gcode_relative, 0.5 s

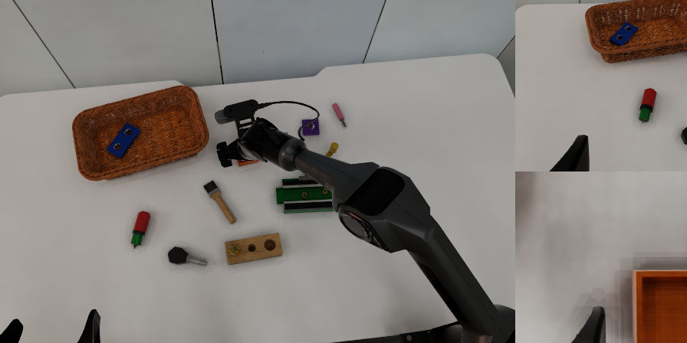R 473 1 19, 35 5 -94, 15 -99 0, 88. L 124 307 279, 85 -5 -52, -3 -100 4, 100. Camera 76 34 846, 38 -6 -92, -14 -99 0

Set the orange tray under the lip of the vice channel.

T1 G91 G1 X-0.3 Y1.3 Z-1.0 A0.0 B0.0 C0.0 S87.8
